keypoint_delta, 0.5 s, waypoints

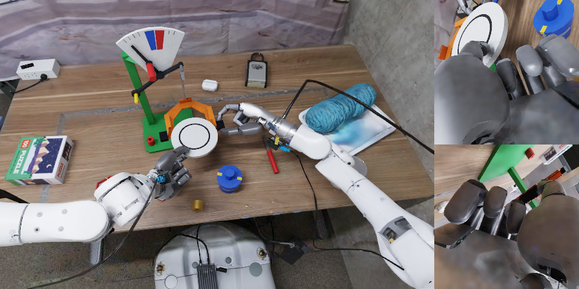R 13 655 449, -88 43 -20, 23 1 -97, 26, tips -43 -147 235, -42 -183 236, -14 -136 142, 7 -136 145, 23 -142 130. L -84 637 350, 66 11 75, -6 99 -10, 6, tips -32 156 226, -33 173 228, -12 139 144, 10 141 147, 28 145 133. Camera 788, 0 86 50, 100 0 0

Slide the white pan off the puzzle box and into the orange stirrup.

R500500500506500475494499525t500500500 L495514511501493500500506499t500500500i500500500
